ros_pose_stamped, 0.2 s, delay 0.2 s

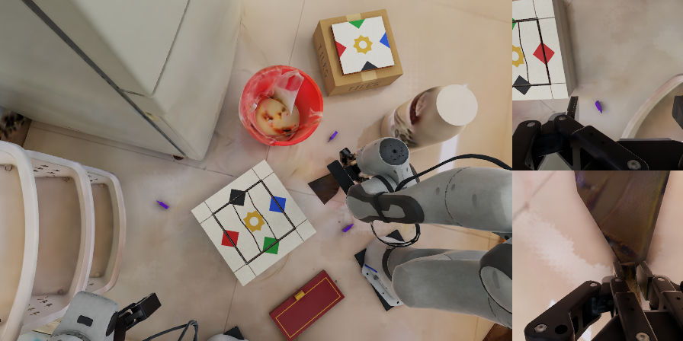R 315 -343 13, 0 0 -100, 100 8 0, 19. L 305 315 401, 0 -14 -99, 0 99 -14, 88. Camera 373 42 1100, 8 -11 -99, -49 -87 5
right_pose: {position: {x: 0.3148, y: -0.3432, z: 0.0132}, orientation: {x: 0.678, y: 0.735, z: 0.001, w: 0.000}}
right_gripper: {position: 0.0186}
left_pose: {position: {x: 0.3053, y: 0.3148, z: 0.4009}, orientation: {x: -0.002, y: -0.998, z: 0.071, w: 0.001}}
left_gripper: {position: 0.0876}

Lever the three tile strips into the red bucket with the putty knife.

right_pose: {position: {x: 0.3146, y: -0.3440, z: 0.0162}, orientation: {x: 0.678, y: 0.735, z: 0.001, w: 0.000}}
right_gripper: {position: 0.0003}
left_pose: {position: {x: 0.3054, y: 0.3147, z: 0.4010}, orientation: {x: -0.003, y: -0.998, z: 0.070, w: 0.002}}
